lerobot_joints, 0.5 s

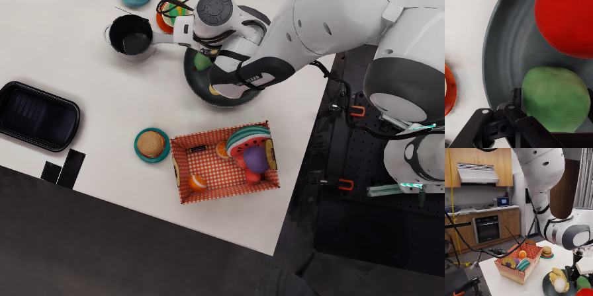R joints -18 40 -1 -116 -3 162 -65, 583 -195 35, 9 -6 -99, -76 64 -11, 65. Camera 479 133 1041, 1 -7 -100, -98 -18 0
{"j1.pos": -17.7, "j2.pos": 39.6, "j3.pos": -0.5, "j4.pos": -115.8, "j5.pos": -3.5, "j6.pos": 161.6, "j7.pos": -64.6, "grip.pos": 73}

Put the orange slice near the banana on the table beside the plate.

{"j1.pos": -17.9, "j2.pos": 31.1, "j3.pos": -0.2, "j4.pos": -118.6, "j5.pos": -2.6, "j6.pos": 155.2, "j7.pos": -64.2, "grip.pos": 74}
